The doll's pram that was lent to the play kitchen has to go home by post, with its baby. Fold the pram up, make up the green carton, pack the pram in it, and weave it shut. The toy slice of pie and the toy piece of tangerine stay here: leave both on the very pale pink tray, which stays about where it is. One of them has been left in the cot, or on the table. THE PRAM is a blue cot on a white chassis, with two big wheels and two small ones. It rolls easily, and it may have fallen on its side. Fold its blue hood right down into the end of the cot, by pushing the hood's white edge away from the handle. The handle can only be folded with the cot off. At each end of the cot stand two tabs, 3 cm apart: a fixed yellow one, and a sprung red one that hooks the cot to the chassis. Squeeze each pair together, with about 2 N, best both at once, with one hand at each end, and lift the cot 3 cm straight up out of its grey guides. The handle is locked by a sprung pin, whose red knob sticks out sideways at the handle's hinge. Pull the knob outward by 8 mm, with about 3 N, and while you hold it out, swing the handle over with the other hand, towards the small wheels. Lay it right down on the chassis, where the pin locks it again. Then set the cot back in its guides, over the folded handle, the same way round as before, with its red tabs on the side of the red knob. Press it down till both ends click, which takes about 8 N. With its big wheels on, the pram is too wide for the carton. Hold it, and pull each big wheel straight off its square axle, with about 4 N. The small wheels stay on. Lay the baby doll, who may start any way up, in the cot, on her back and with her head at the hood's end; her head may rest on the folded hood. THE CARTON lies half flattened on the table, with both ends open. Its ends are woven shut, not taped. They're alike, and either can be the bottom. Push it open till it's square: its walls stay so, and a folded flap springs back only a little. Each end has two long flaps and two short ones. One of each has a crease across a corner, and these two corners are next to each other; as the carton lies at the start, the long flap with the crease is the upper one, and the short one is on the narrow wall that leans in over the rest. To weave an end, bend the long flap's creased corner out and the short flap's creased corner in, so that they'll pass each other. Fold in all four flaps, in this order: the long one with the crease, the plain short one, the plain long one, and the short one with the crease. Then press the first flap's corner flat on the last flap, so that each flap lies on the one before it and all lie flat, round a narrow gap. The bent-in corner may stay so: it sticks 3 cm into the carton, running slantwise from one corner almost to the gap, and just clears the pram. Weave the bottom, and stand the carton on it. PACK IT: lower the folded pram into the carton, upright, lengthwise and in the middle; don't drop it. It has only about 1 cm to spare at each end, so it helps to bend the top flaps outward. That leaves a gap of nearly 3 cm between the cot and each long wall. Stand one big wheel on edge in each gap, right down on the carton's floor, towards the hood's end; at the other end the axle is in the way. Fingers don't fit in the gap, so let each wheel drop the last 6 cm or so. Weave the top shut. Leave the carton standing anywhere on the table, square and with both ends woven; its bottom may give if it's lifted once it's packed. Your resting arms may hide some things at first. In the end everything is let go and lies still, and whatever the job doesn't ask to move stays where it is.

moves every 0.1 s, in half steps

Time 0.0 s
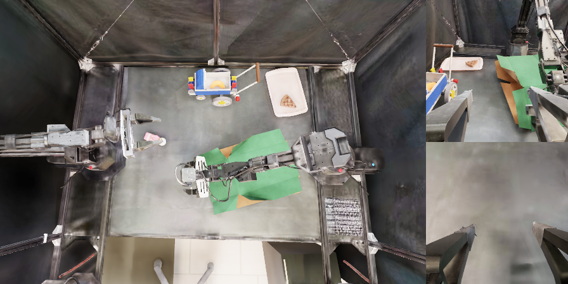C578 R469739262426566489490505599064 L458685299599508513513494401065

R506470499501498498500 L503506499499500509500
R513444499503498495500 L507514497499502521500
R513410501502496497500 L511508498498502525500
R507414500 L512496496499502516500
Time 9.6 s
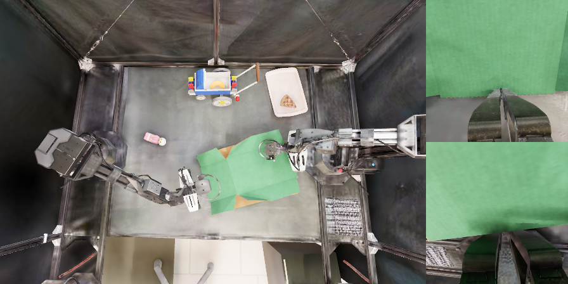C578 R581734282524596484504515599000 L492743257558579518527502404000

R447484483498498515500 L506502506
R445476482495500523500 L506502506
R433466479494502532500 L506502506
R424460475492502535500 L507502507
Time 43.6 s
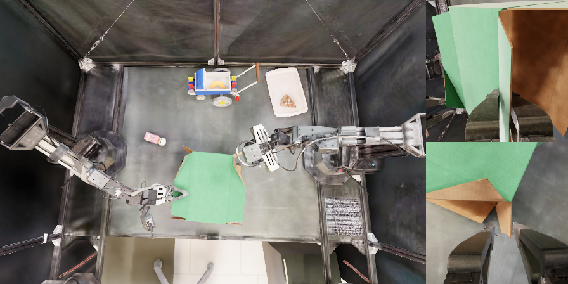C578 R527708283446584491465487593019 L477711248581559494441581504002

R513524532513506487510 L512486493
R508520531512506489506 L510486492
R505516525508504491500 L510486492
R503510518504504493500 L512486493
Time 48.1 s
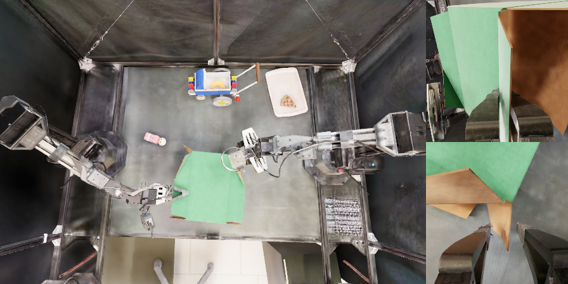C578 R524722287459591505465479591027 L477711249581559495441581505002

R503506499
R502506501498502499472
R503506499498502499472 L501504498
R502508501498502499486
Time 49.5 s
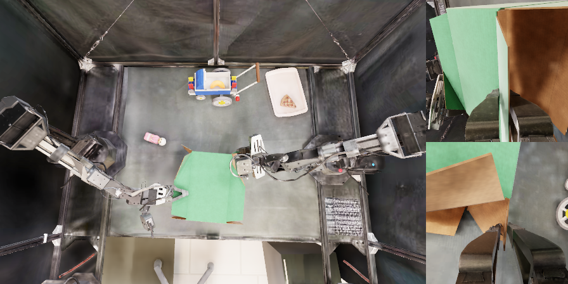C578 R522722289440574530488454588004 L477712249581559494441581506003

R491510506527504529496
R493510503527506529496
R494510501527508529496
R492506497523512527496
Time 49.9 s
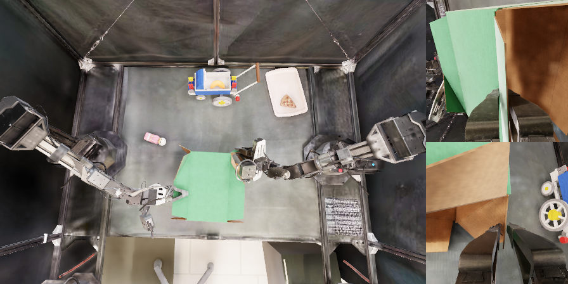C578 R520722290430556545506443582004 L477712248580559494441581506003

R492502495520518525496
R495502492517522525496
R496500491514524526496
R496502491509514515496
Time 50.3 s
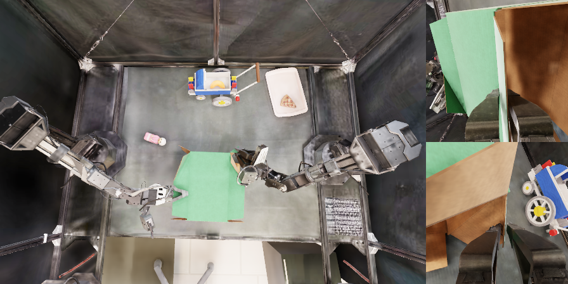C578 R520722290431541559527438574004 L477712248580559494441581506003

R495502490505504508496
R495500490501500503515
R494500491502498501515
R495502492502498501511
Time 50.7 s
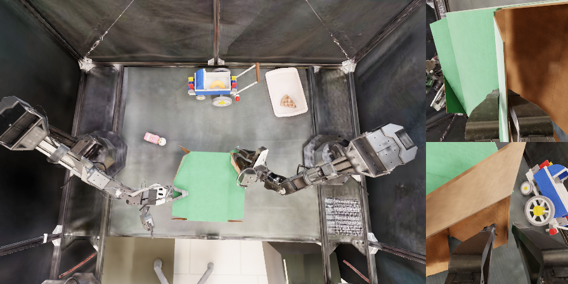C578 R520723289431539560528438573016 L477712248580559494441581506003

hold
hold
R498496499
R498496499
R512490489
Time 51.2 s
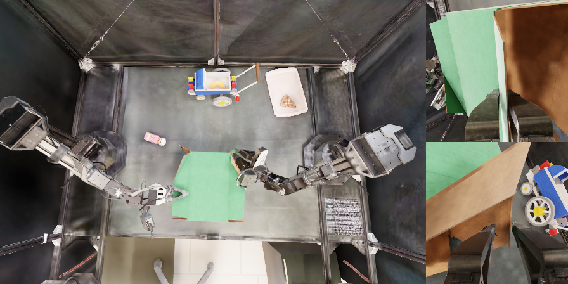C578 R520723289431539560528437573017 L477712248580559494441581506003

R525486483
R530484479
R530484483
R527488491
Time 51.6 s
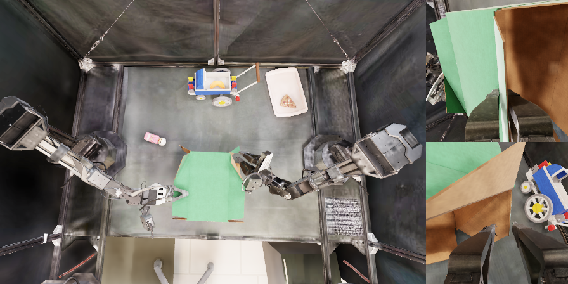C578 R524721285430539560528438573017 L477712249580559494441581506003

R523488493
R519488496
R518488495
R518492495
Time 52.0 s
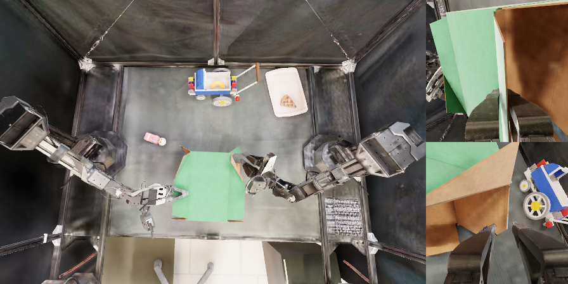C578 R526719283430539560529438573017 L477712249580559494441581506003

R513494499
R508496503
R502496504
R500498500
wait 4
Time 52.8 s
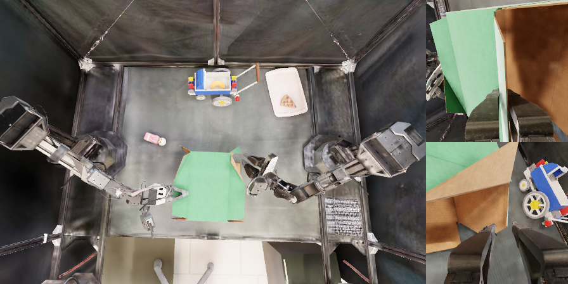C578 R527719283430539560529438573017 L477712249580559494441581506003

hold
hold
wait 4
R494450494492504495500
R491402487485510490500
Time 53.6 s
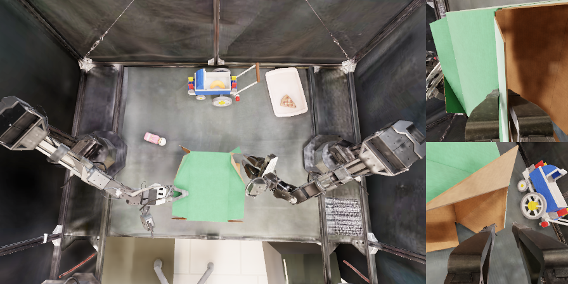C578 R526715282432541561526436572017 L477712249580559494441581506003

R490390475468512491500
R493408467457512489500
R489442455454508487500
R485464445454506487500
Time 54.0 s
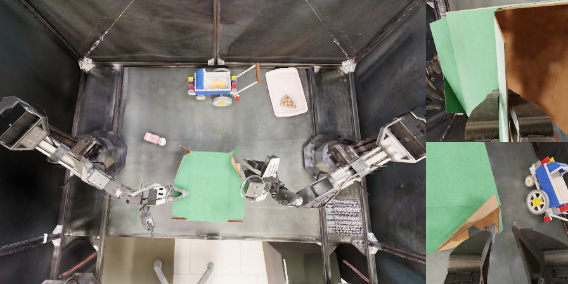C578 R525701274440560553524451583017 L477712249580559494441581506003

R483474434453502489500
R480470428452498490500
R481464426452494493500
R479460425453492496500
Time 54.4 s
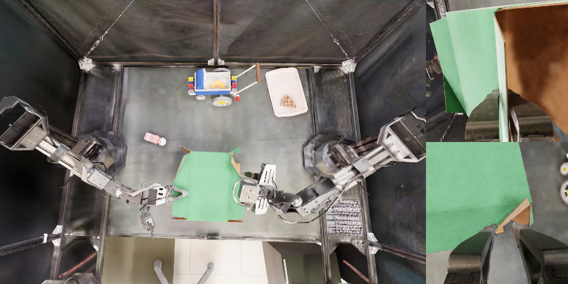C578 R523697261444576533519473594017 L477712249580559494441581506003

R481464448467494500500
R482496453471492501491
R483524449471490501491
R481534452473490502500
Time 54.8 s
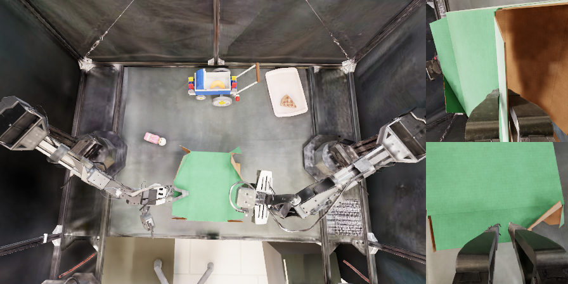C578 R520698251443581516513490599007 L477712249580559494441581506003

R491552461478492500492
R499566468481494500493
R502558475486496500500
R503562488492498502500
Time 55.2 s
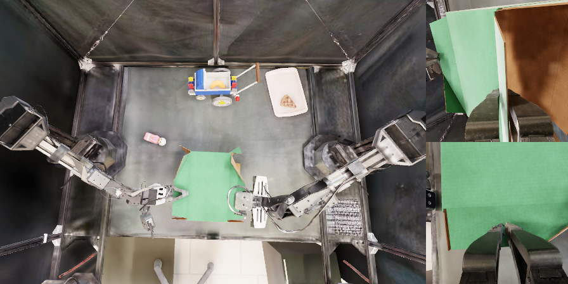C578 R520707245443582506509499600000 L477712249580559494441581506003

R506572499
R488576504
R471574508498500499500
R450552511497502501500
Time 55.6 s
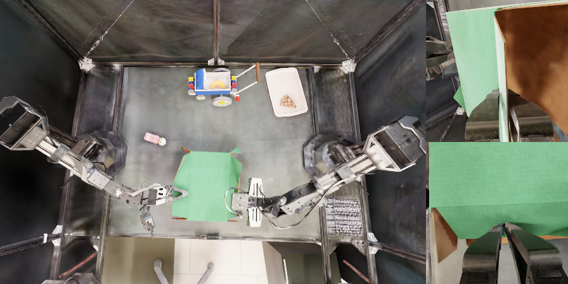C578 R518720244443582505507499600000 L477712249580559494441581506003

R438532512496504502500
R449508513497504505500
R469496508497502505500
R475488510497502505500
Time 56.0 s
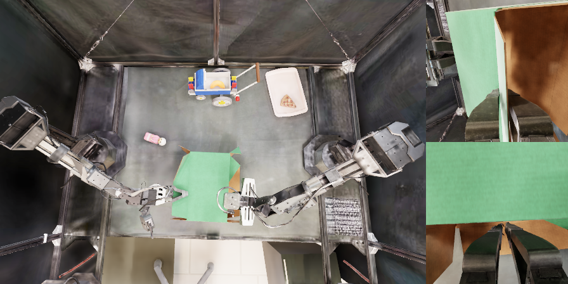C578 R514724244444583505508499600000 L477712248580559494441581505003

R475486513496502507500
R502474511497502505500
R528462508497502505500
R519416500498506506500 L503498502
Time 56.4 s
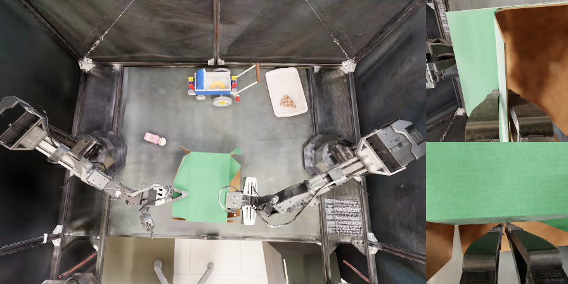C578 R515721246444582506509499600000 L477712248580559494441581506003

R499382487498508506500
R494364465497512505500 L502500504
R499364454494518501500
R504408434494524501500 L502500504
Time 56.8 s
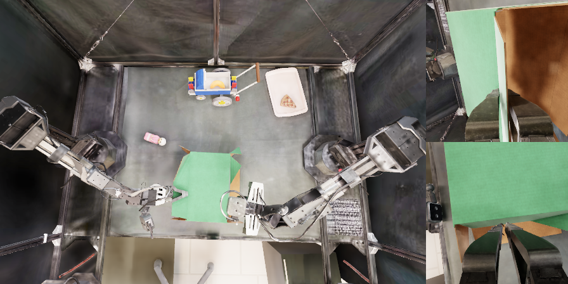C578 R516701241444582512519499598000 L477712248580559494441581506003

R505452418496530502500
R503486433499526502500
R504508438500522507500
R500524441500526512500
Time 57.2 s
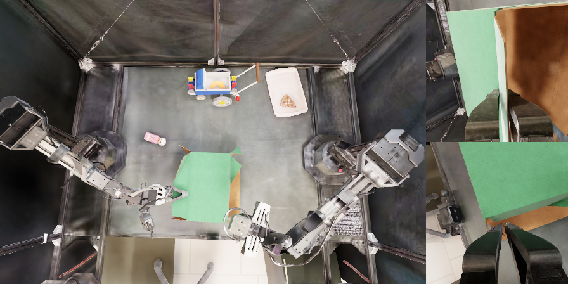C578 R517701229446582521536500593000 L477712248581559494441581506003

R503532440500524512500
R502544449501516510500
R499556464502514508500
R497562472502512508500
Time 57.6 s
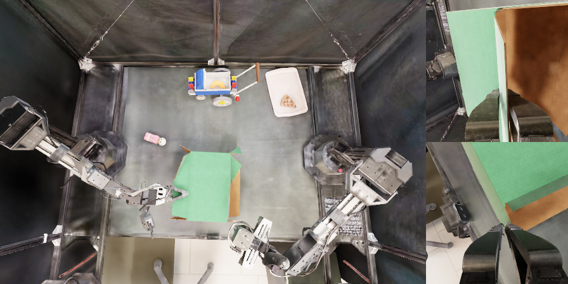C578 R518711221446579530547499588000 L477712248581559494441581506003

R497544479500506507500
R499546483498504506500
R500558488498504506500
R505574489
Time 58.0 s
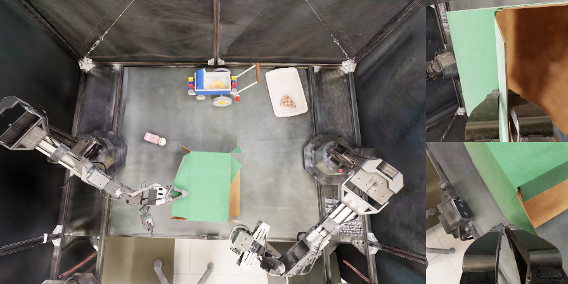C578 R518722218445577532551501586000 L477712248581559494441581506003

R504550493
R506536516
R506536539498500503500
R498526563498490503500
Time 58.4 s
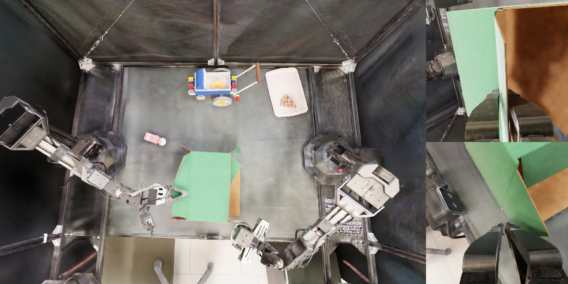C578 R520731220444577531549500587000 L477712249581559494441581506003

R488508578498482503500
R465492577497482505500
R449486569498482503500
R437484550498484503500
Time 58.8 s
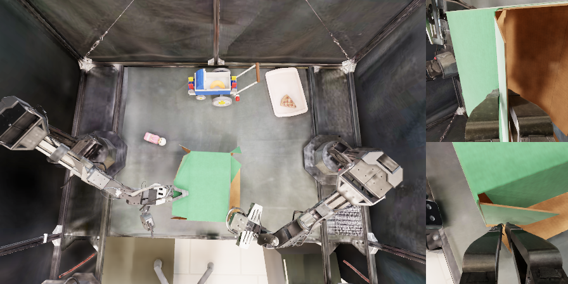C578 R515733230440577524538501593000 L477712249581559494441581506003

R432482535498488503500
R448480529497496505500
R458480528496502507500
R463484536498506506500
